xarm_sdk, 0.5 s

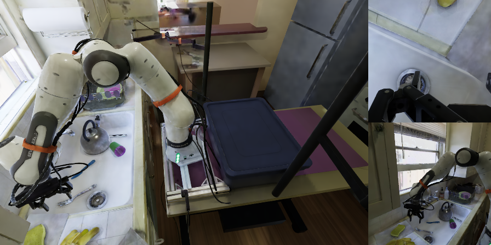R 537 220 71, -15 21 -97, 90 44 -4, 88. Camera 49 618 865, -10 -72 -69, -99 14 0
arm.set_servo_cartesian([536.7, 220.3, 70.6, -177.5, -14.5, 115.4])
arm.set_gripper_position(843)

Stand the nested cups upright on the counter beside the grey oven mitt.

arm.set_servo_cartesian([499.4, 157.6, 68.0, -177.1, -12.6, 118.7])
arm.set_gripper_position(850)
